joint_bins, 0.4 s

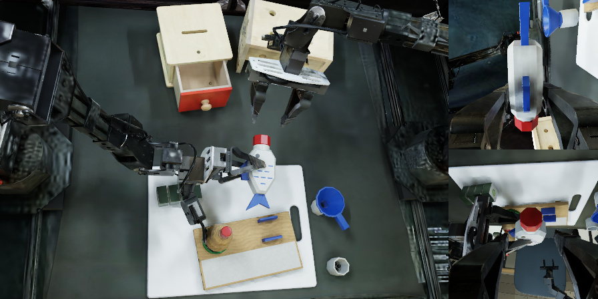R joints -20 16 -5 32 80 69, 39 -21 188, -49 18 -86, -11 -98 -14, 53. L joints -6 13 52 -1 -61 96, -43 -1 143, -10 -99 -10, 9 9 -99, 33. Camera -252 200 863, 32 -18 -93, -6 -98 17

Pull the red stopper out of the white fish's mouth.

128 128 127 128 128 129 220 132 128 128 135 132 154 85
